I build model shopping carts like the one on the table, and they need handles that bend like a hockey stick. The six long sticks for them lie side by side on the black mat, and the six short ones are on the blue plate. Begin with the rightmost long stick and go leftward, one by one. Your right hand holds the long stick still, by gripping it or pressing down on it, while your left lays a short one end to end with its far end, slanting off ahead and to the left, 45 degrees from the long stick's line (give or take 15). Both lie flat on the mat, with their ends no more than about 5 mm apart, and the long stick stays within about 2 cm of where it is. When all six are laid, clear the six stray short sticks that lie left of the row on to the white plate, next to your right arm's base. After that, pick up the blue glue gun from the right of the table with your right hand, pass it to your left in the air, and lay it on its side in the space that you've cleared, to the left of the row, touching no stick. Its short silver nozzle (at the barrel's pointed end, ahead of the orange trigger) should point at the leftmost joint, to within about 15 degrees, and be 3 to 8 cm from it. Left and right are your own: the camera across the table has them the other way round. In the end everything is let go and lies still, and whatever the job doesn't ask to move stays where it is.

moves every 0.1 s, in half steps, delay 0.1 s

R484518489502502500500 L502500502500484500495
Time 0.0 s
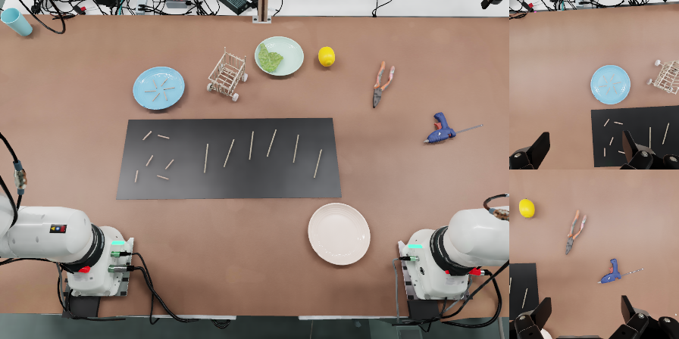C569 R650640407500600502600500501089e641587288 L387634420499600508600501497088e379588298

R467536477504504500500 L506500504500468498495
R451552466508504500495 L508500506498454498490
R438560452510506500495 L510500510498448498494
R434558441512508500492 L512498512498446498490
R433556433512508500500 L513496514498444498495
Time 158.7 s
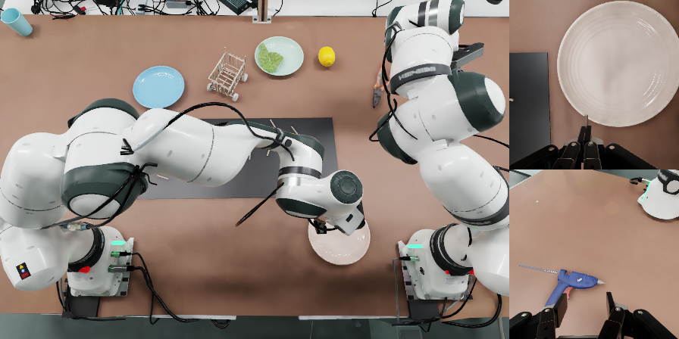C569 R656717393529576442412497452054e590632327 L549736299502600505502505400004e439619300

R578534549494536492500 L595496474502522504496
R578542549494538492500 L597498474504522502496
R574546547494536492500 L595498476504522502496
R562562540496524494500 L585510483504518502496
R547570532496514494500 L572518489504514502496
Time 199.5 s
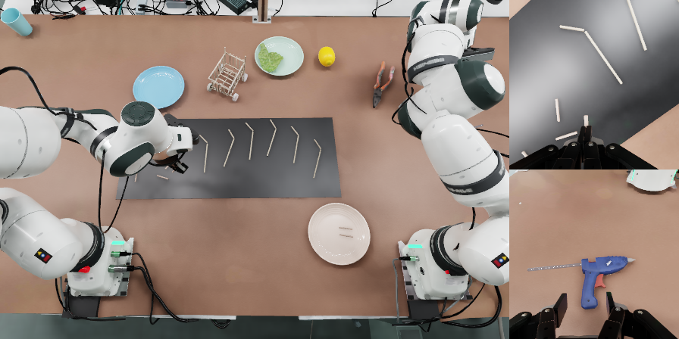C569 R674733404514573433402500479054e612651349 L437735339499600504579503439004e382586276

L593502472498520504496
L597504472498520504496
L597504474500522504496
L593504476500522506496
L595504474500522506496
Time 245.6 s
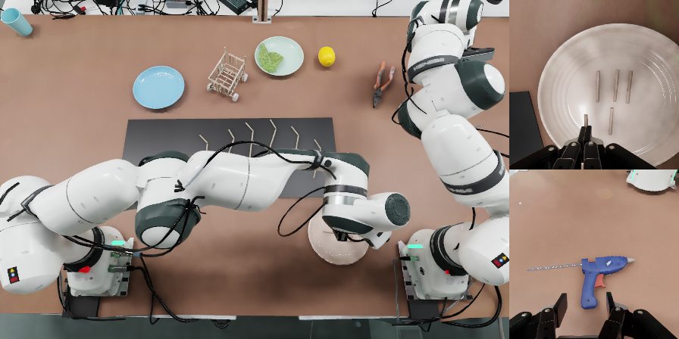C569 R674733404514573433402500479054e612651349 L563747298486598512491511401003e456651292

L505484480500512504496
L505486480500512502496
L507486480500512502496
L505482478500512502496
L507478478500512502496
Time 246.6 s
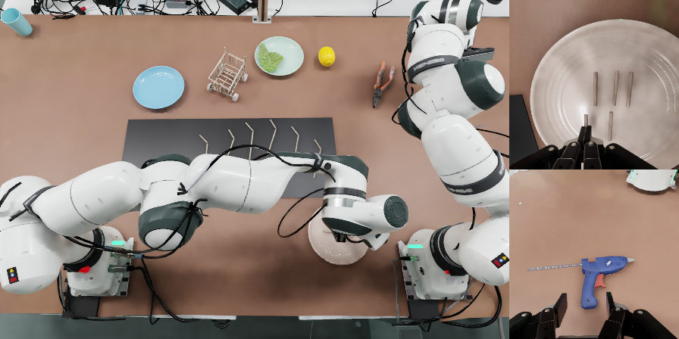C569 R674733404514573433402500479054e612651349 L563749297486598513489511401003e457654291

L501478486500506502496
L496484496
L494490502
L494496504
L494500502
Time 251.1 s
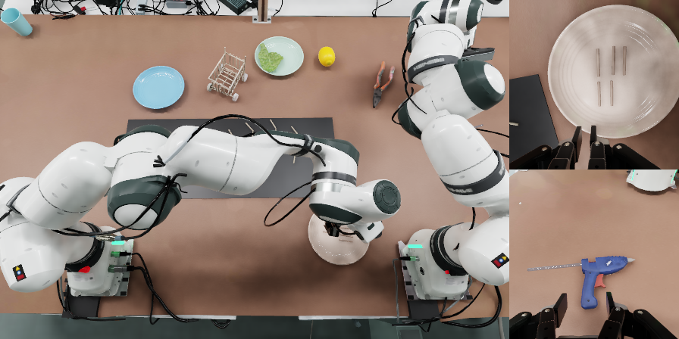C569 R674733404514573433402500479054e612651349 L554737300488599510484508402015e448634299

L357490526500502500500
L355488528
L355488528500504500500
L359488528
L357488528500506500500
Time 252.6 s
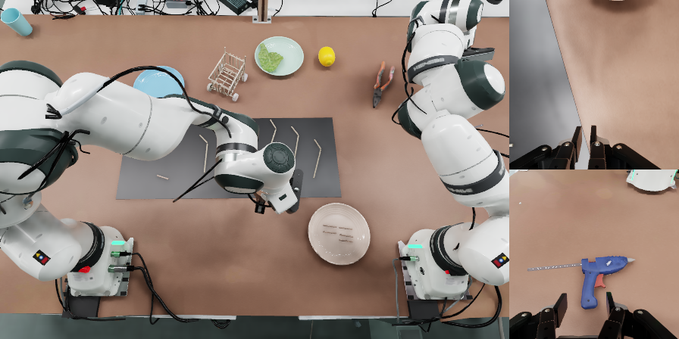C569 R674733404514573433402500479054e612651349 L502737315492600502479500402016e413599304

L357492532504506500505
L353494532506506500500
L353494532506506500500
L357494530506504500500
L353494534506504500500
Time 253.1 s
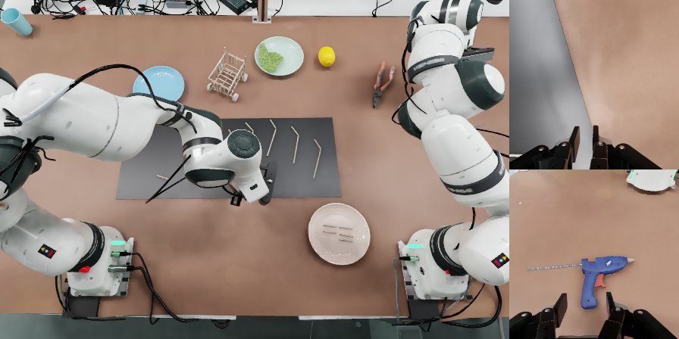C569 R674733404514573433402500479054e612651349 L487737319495600499476498403020e404593298

L353494536508504500500
L355494536508504502500
L353496536508504502500
L351496538508504502500
L355496538508504502500
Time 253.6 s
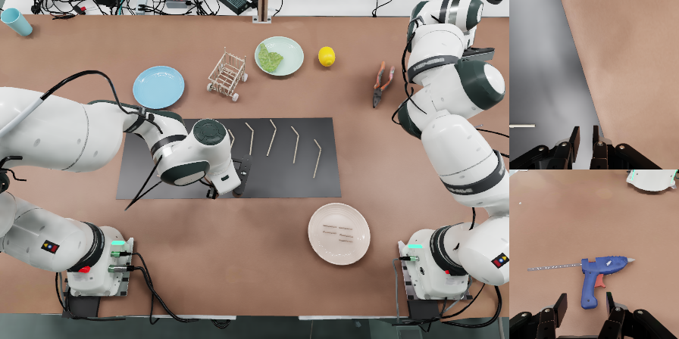C569 R674733404514573433402500479054e612651349 L470736324496600496473495404020e396589288

L353496540508502502500
L353496540508502502500
L357496536508502502500
L355498534508502502500
L355498532508502500500
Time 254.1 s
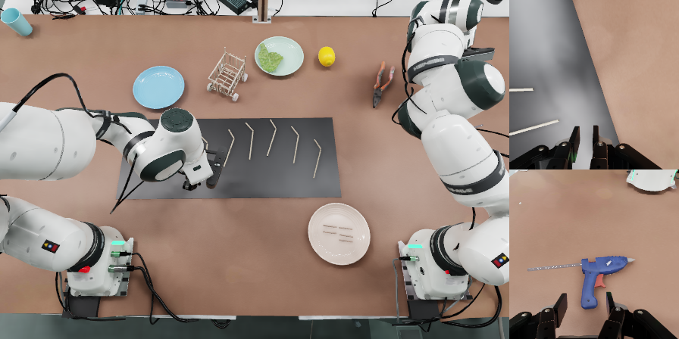C569 R674733404514573433402500479054e612651349 L453736330497600495471494405020e391587280

L359498530506502500500
L357504528506502500500
L357510526
L365514521504502502500
L382530513
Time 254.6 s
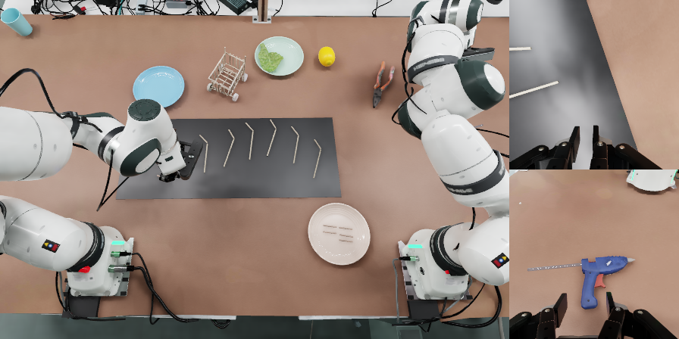C569 R674733404514573433402500479054e612651349 L436737336499600494469494405020e387586276

L402540506
L420546499506500502500
L430550495
L438550492
L444542492
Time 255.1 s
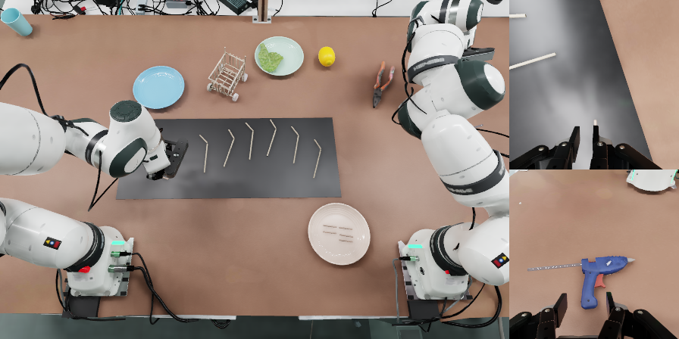C569 R674733404514573433402500479054e612651349 L426742339500600497469497405020e386586279

L452538490
L456534490
L459532488
L461530488
L461530486
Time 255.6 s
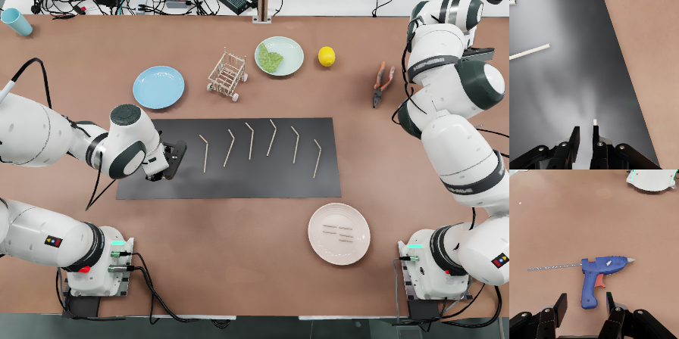C569 R674733404514573433402500479054e612651349 L424747340500600496468497405020e388587285

L463530485
L465524485
L467518485500496504500
L467514485
L469510487
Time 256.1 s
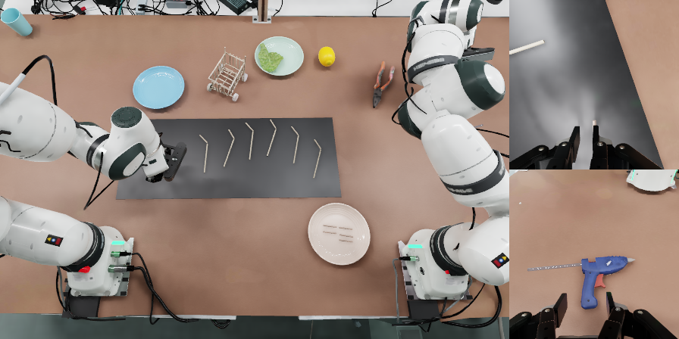C569 R674733404514573433402500479054e612651349 L423749340500600496467496406020e389587289

L469508487
L469508487
L471508487
L475508487
L484504491
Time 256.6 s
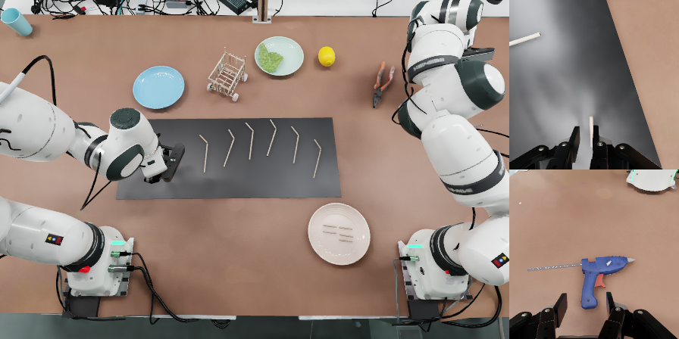C569 R674733404514573433402500479054e612651349 L421750339499600496468496405020e388587290

L494500494
hold
L502496502
L502496502
L502496502
L502496502
L502496502
L502496502
L502496502
L502496502
L502496502
L502502502
L502508504
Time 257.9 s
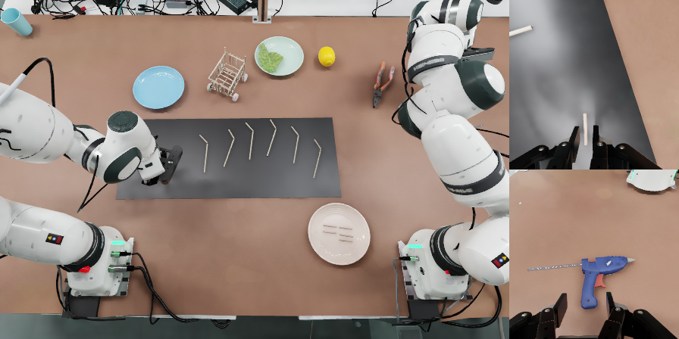C569 R674733404514573433402500479054e612651349 L419751338498600496469496405020e388587290

L502508504
L500512502
L498516502
L498518500498498500494
L496520500498498500494
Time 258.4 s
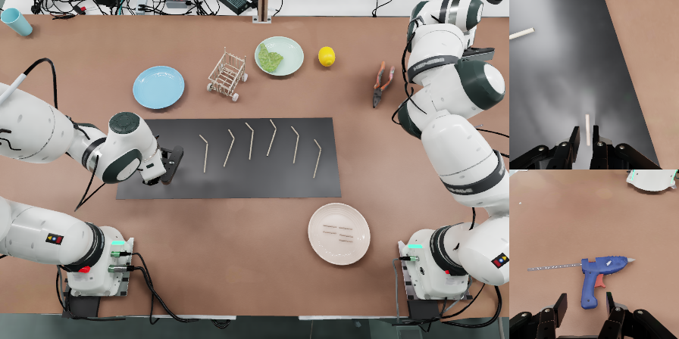C569 R674733404514573433402500479054e612651349 L420751339498600498468498405020e388587290

L496522498496498500495
L496522498
L496522498494498498500
L498522498494498498500
L498520498494498496500
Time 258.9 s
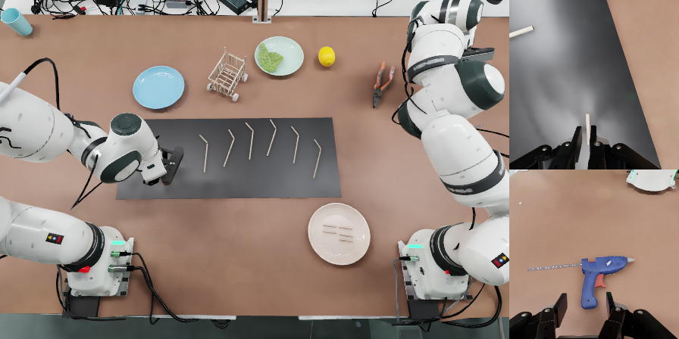C569 R674733404514573433402500479054e612651349 L420751339497600499468498405015e388587291

L498520498496498496500
L500518498
L500514498
L500508500
L502502504
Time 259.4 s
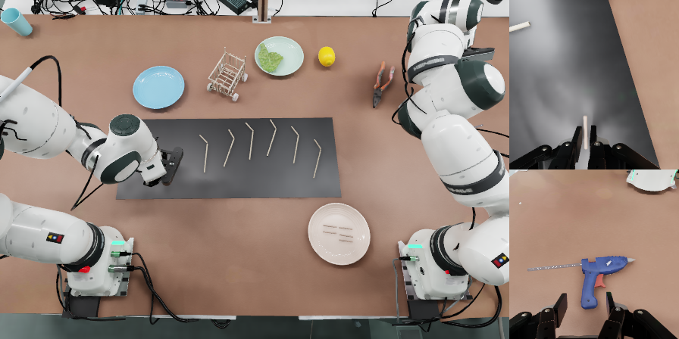C569 R674733404514573433402500479054e612651349 L419754338498600497470497405015e388588294

L502498506
hold
hold
hold
hold
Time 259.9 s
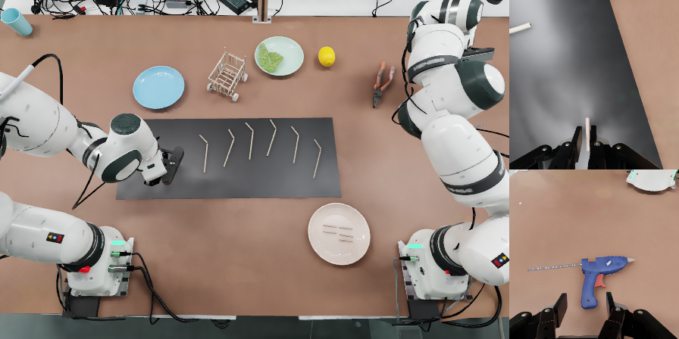C569 R674733404514573433402500479054e612651349 L420754339499600497469497405015e389588295

hold
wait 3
L498498498500500502485
L498498498500500502485
L498498498500500502486
hold
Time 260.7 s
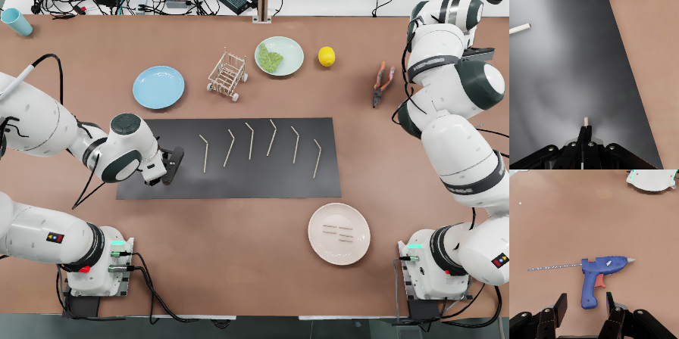C569 R674733404514573433402500479054e612651349 L420754339499600497468497405003e389588295

hold
hold
hold
hold
hold
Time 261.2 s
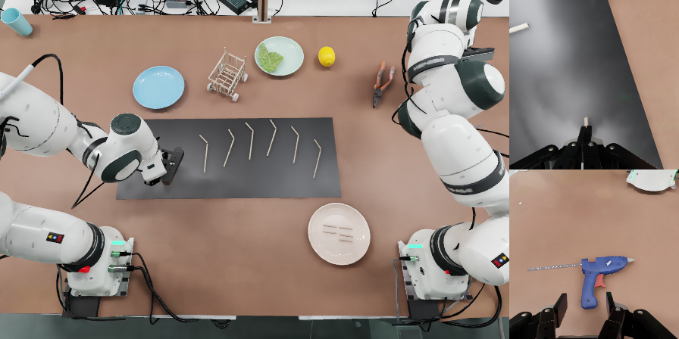C569 R674733404514573433402500479054e612651349 L420754339498600497468497405004e388588295

hold
L498472500
L500444500
L506418500
L512396500504504498496
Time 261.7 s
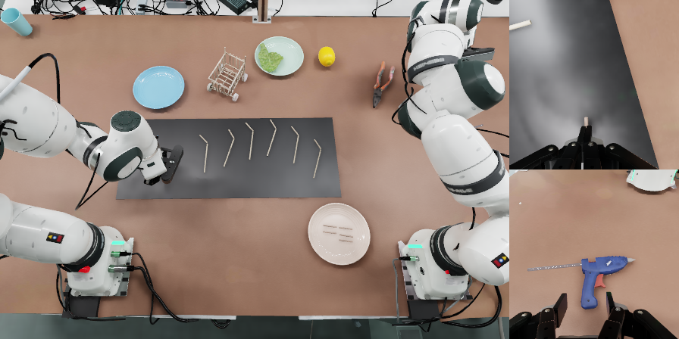C569 R674733404514573433402500479054e612651349 L419752338497600495471494405004e388588291

L532396491506506498496
L549404482506506498496
L569430473506504496496
L585456467504502496496
L595478462504498496496
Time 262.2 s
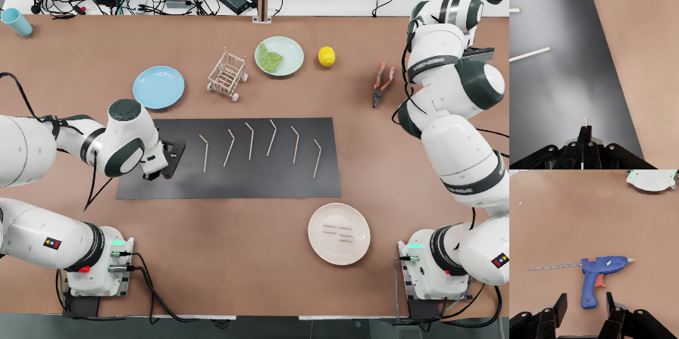C569 R674733404514573433402500479054e612651349 L425737337496600496469495405004e384586270

L600492460
L604498458500496494496
L606502458498496494496
L610506456494496494496
L612510456494496494496
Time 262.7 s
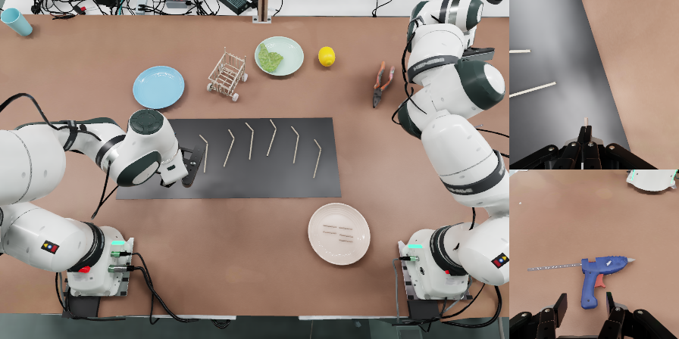C569 R674733404514573433402500479054e612651349 L440733331496600501471500404004e385586267

L614512455492496494496
L612514456492496496496
L612514456494496496496
L612514456494498496496
L612514454492498496496
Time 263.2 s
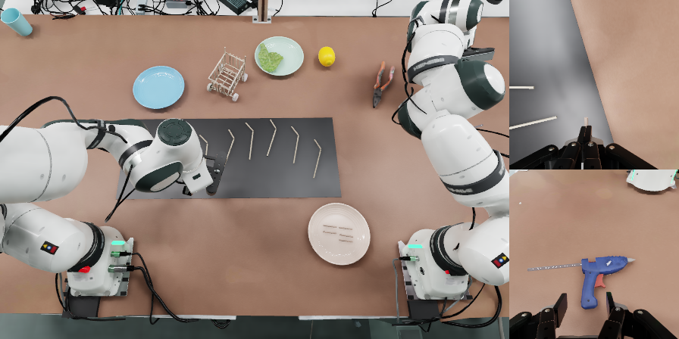C569 R674733404514573433402500479054e612651349 L456733325497600501474500404004e389586273

L614514453492498496496
L614514451492498496496
L614514449492498496496
L614514447492498496496
L614514447490498496496
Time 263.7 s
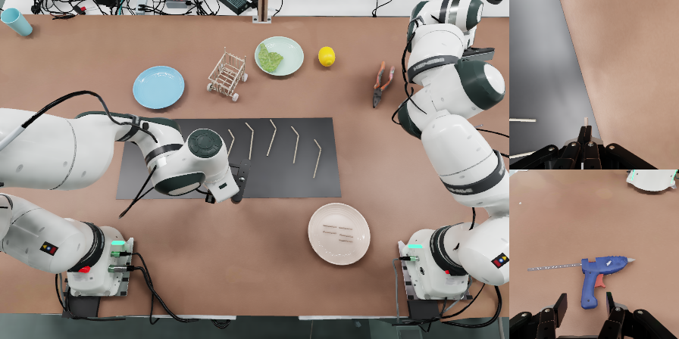C569 R674733404514573433402500479054e612651349 L473733320497600502476502403004e395588282

L614512447490498498496
L614512445490498498496
L616514445492498498496
L614514445492496496496
L614516447490496498496
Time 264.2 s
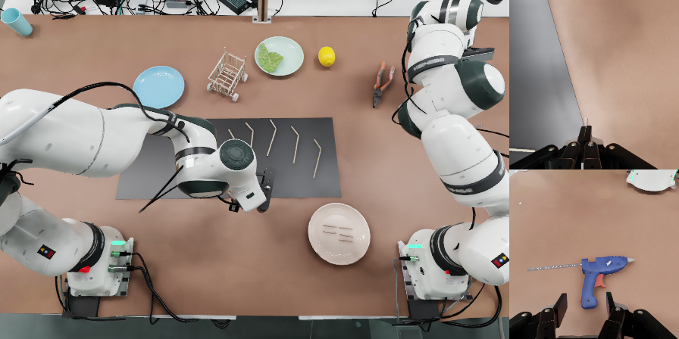C569 R674733404514573433402500479054e612651349 L490733313498600503478502403004e402591292

L612518448490498498496
L612518450492498498496
L612518448492498498496
L612520446492498498496
L612518446492498500496
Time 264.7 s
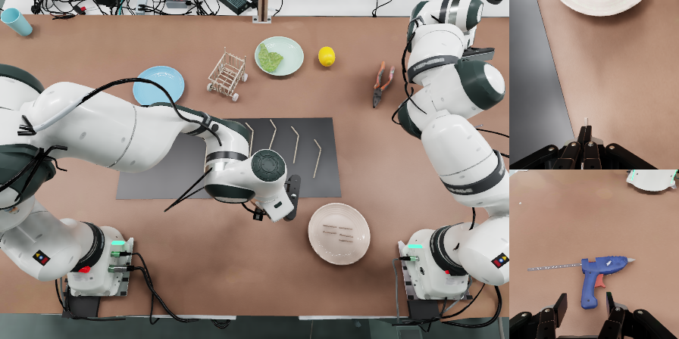C569 R674733404514573433402500479054e612651349 L507733307499600503480502402004e412597299

L612520446492498500496
L612520446492498500496
L612520446492498498496
L612522444492498498496
L612522444492498498496
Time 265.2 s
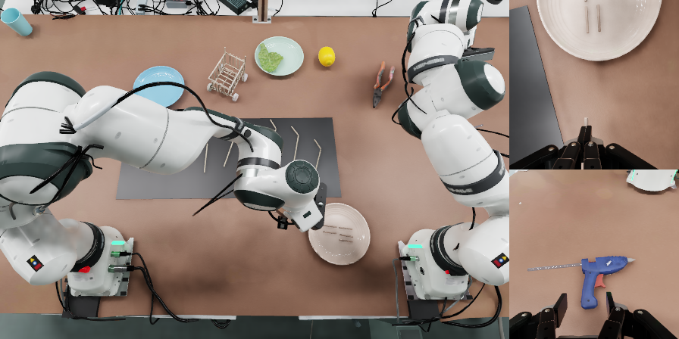C569 R674733404514573433402500479054e612651349 L523733301499600503482502402004e422604302

L610522444494498500496
L612522444494498500496
L612522444494498500496
L612524442492498500496
L612528442492498500496
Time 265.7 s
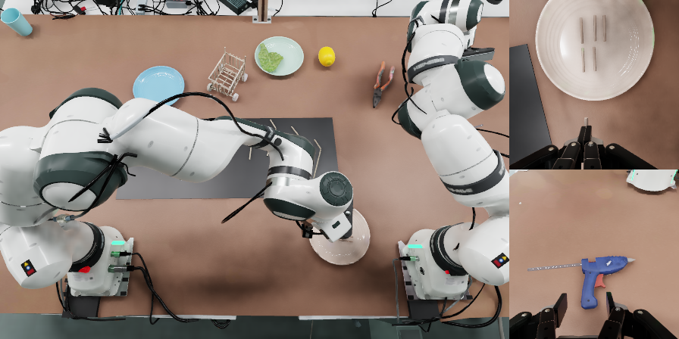C569 R674733404514573433402500479054e612651349 L540732295499600503484503401004e433613301

L610534444494498500496
L604540446494498500496
L584540451494500500496
L568550455492500500496
L553554462492500500496
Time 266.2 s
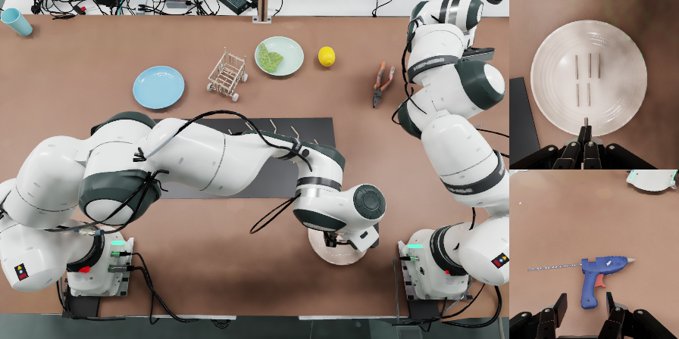C569 R674733404514573433402500479054e612651349 L555734290499600503486503401004e444625298

L543556466492500500496
L537552469494502498496
L531542469494502498496
L523538469494502498496
L519536469494502498496
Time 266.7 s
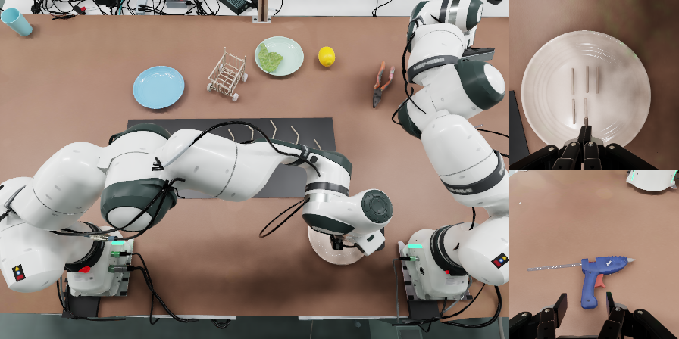C569 R674733404514573433402500479054e612651349 L560740289499600503487503401004e448632297

L515538471494502500496
L515538469494502498496
L515538469494502498496
L515540469494502498496
L517534469494502498496
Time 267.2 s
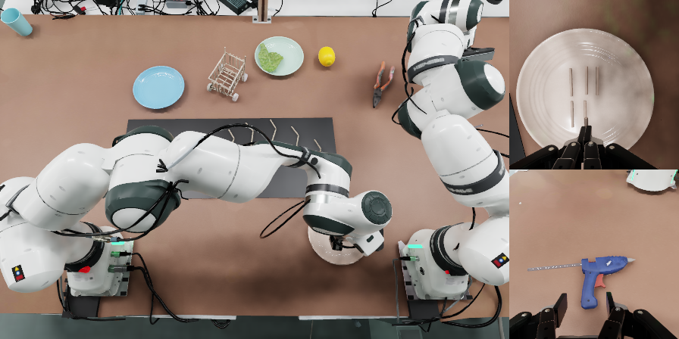C569 R674733404514573433402500479054e612651349 L560743289498600503487502401004e449634297

L519530469494502496496
L519526469494502496496
L519524469494504496496
L517522469494504496496
L517524469494504496496
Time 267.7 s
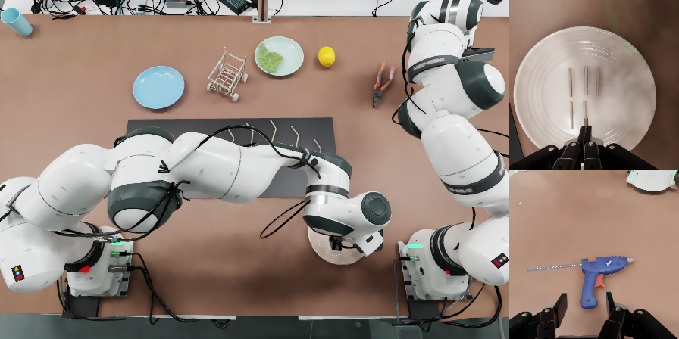C569 R674733404514573433402500479054e612651349 L560744288498600503487502401004e450635297

L515522471494502496496
L511516480
L508508490
L504500498
L500494500
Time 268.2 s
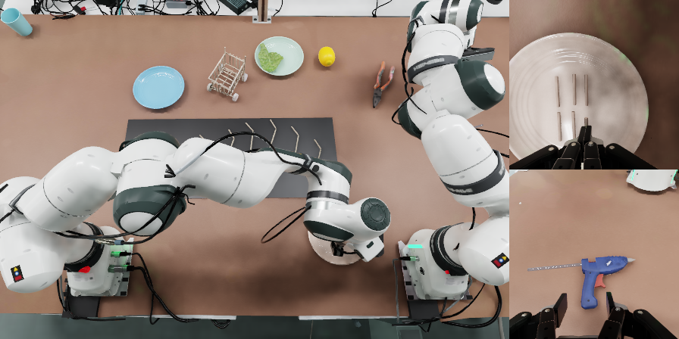C569 R674733404514573433402500479054e612651349 L562747285499600501486501401004e451638296

L498492500
L496494498
L494496498
L494498496
L494498496
L494498498
L494498498
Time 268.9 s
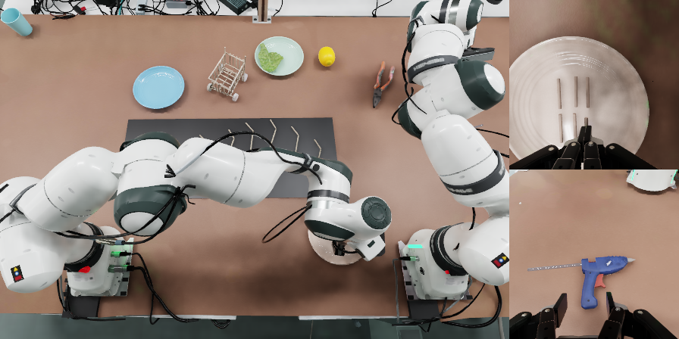C569 R674733404514573433402500479054e612651349 L563747285500600501487501401004e451638296

L494498500
L494498500
L494498500
L494498500
L494498500
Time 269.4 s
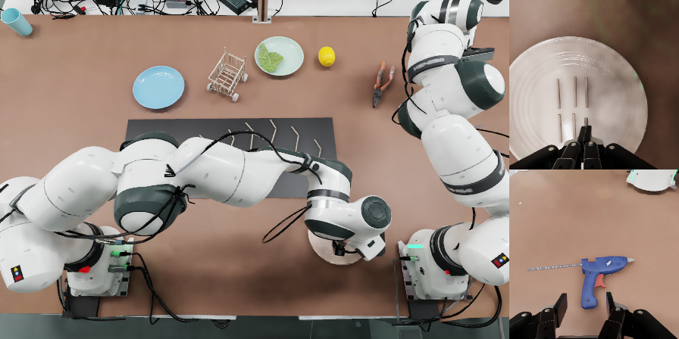C569 R674733404514573433402500479054e612651349 L563747285500600500486500401004e451638296

L494498500
L492508500
L492516500
L494522502
L498526502
L502524504
L506524504
L510522504
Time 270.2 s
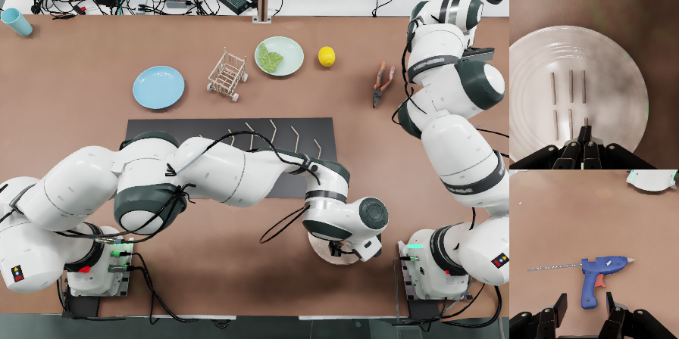C569 R674733404514573433402500479054e612651349 L560749284498600500486499401004e451638296

L512520504
L514518503502500496514
L514518503502500496512
L516516503502500496512
L516516505
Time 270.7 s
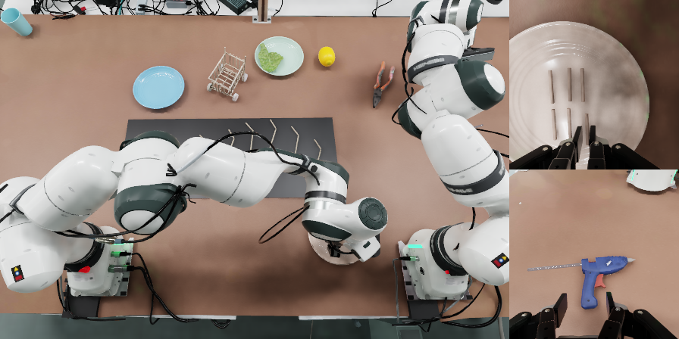C569 R674733404514573433402500479054e612651349 L560750284497600499486499401015e451638297

L514514503
L512510504
L510506502
L510500502
L508496502
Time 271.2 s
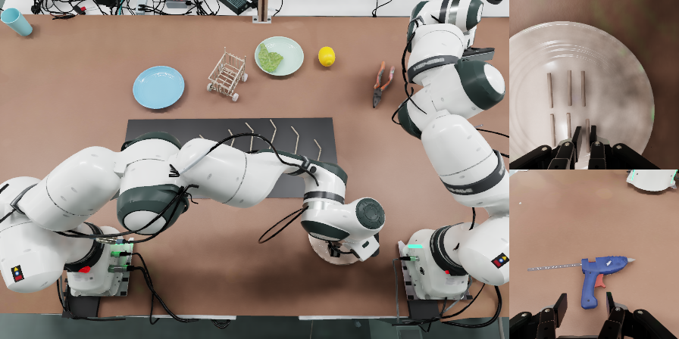C569 R674733404514573433402500479054e612651349 L561752284499600499486499401015e452639297

L508496504
L504498504
R504520488 L500474504
R507540478 L496448504
R509562468 L494420502
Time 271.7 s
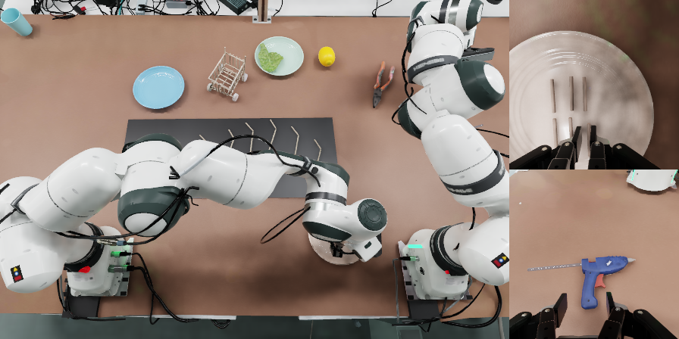C569 R675734404515573433402500479054e611652349 L563751285500600500486500401015e452639296

R508580460 L488398498
R505582466 L484384497
R501578472 L480380495
R495566484 L476382495496500504500
R494558490502502506500 L472386495494500506500
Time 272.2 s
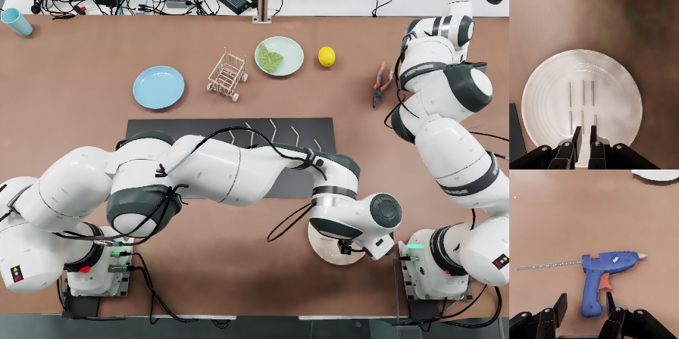C569 R677746399516572432402502478054e609657349 L565735286501600503486503401015e450634295

R492540494502502506500 L468392499494500506500
R492526496504502506500 L466394503494500506500
R490514500504502506500 L460396510494500504500
R490510502504502508500 L457398516492500504500
R488508502504502508500 L447404526492498504500
